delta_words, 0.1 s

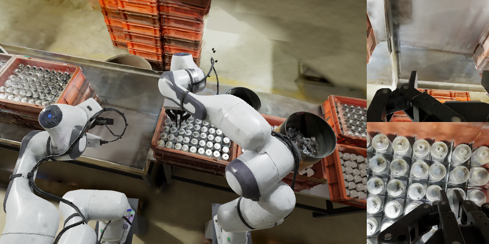R -11 863 475, -3 92 -40, -100 -1 7, 13. L -365 804 452, 4 89 46, -100 1 7, 88. Camera 1192, 1 87 49, 100 -1 0

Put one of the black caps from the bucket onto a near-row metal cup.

R left 31 down 6 near 14 tipnear 2 cw 4 close 13
